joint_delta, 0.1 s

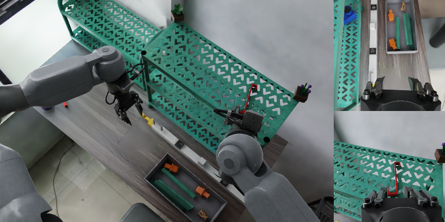R joints 47 59 -63 100 143 -26 63, 620 23 485, 71 23 -67, 30 -95 -1, 37. L joints -57 -23 96 -91 -28 9 75, 447 335 291, -2 -32 -95, -100 9 0, 54. Camera 155 -40 1320, 34 27 -90, 62 -79 0

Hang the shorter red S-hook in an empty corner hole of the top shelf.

R489507492482480497484499 L500500500500500500500501
